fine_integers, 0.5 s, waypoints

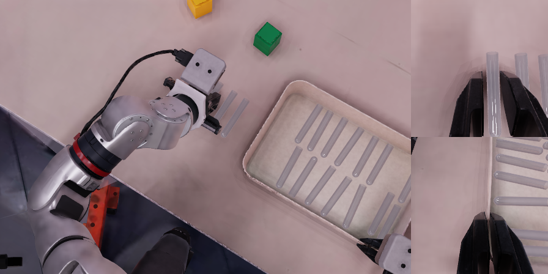R 246 -128 43, 5 76 -65, 99 4 13, 4. L 347 186 13, 64 -10 -76, -5 -100 8, 16. Camera 70 41 922, 22 13 -97, 49 -87 0
24561,-12781,4299,-16535,-18202,-8950,379,34666,18633,1266,28642,-368,10416,1626

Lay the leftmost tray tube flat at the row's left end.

24572,-12788,4309,-16550,-18203,-8949,0,34957,17389,5167,28588,-364,10223,1571
